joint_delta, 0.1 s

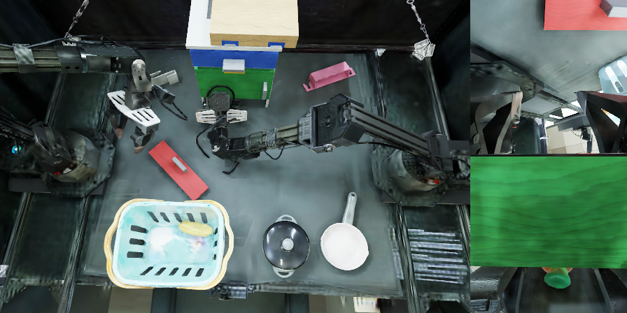R joints -4 59 -21 -87 79 129, 245 68 19, 99 5 -16, 5 -100 0, 56. L joints 29 -8 38 -18 87 -15, 23 291 120, -50 25 -83, -62 -77 14, 63. Camera -244 3 777, 34 2 -94, 3 -100 -1

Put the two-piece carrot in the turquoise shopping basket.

R501501497504498491460 L500500500500500500501
